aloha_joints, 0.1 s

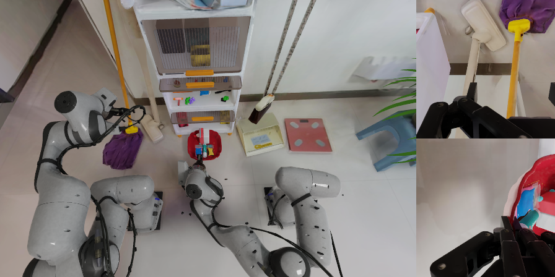R joints -13 -82 105 -138 59 139 144, 218 68 99, 70 -6 -71, 70 -7 71, 6. L joints 4 -64 7 -161 3 127 7, 349 443 399, 50 0 -87, 0 100 0, 89. Camera -198 22 1136, 47 0 -88, -4 -100 -2
[0.073, -1.113, 0.128, -2.812, 0.049, 2.218, 0.118, 1.00, -0.218, -1.440, 1.830, -2.411, 1.032, 2.422, 2.522, 0.07]

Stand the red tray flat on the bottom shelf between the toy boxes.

[0.073, -1.113, 0.128, -2.812, 0.049, 2.218, 0.118, 1.00, -0.218, -1.439, 1.820, -2.416, 1.019, 2.417, 2.520, 0.00]
